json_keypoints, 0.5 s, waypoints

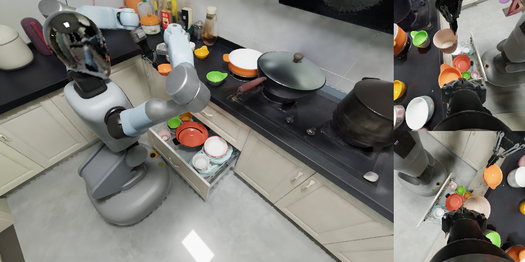R 392 -79 713, 15 18 -97, 83 52 22, 4. L 399 137 698, 15 -38 -91, -96 17 -23, 2. Camera -108 -725 1334, 43 43 -79, 72 -70 1
{"right": {"points": [374.4, -100.4, 829.8, 381.9, -85.6, 710.4, 401.8, -73.1, 715.6]}, "left": {"points": [380.9, 182.6, 808.2, 388.5, 139.3, 696.0, 409.6, 135.6, 701.0]}}

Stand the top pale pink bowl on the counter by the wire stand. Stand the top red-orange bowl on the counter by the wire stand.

{"right": {"points": [435.9, -84.9, 867.9, 446.2, -68.9, 749.0, 463.8, -60.3, 753.4]}, "left": {"points": [453.0, 176.5, 841.9, 463.4, 133.1, 730.0, 482.5, 129.8, 734.9]}}
